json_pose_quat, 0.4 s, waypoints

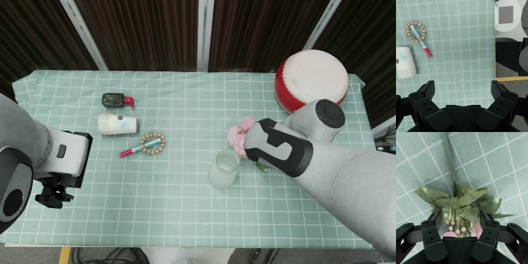R 504 -231 54, 6 15 -99, -93 37 0, 58. L 327 248 295, -3 -1 -100, -100 1 3, 85. Camera 227 -22 896, 35 2 -94, 8 -100 1
{"right": {"position": [0.504, -0.231, 0.054], "rotation": [0.066, -0.561, 0.824, 0.047], "gripper": 0.058}, "left": {"position": [0.327, 0.248, 0.295], "rotation": [0.012, 0.704, -0.710, -0.006], "gripper": 0.085}}

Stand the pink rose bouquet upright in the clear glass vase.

{"right": {"position": [0.506, -0.229, 0.042], "rotation": [0.068, -0.565, 0.821, 0.046]}}
